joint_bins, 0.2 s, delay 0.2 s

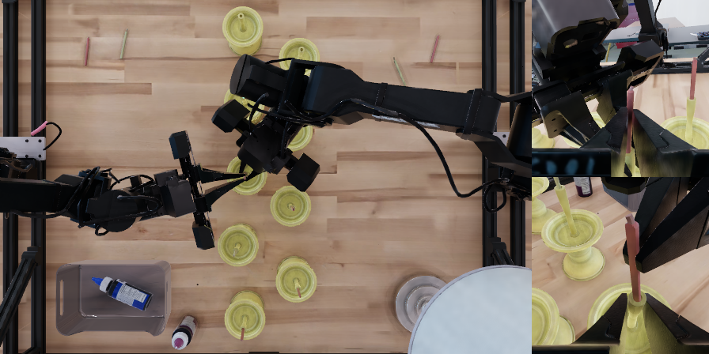R joints -15 121 90 -33 -47 -55, 3 29 112, -63 49 -60, 62 79 -1, 10. L joints -10 97 27 65 -25 5, -7 41 156, 24 -97 -10, -97 -22 -14, 3. Camera -7 -5 852, 0 0 -100, 0 -100 0

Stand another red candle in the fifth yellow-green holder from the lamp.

128 128 128 128 128 128 6 131 130 126 132 134 120 0
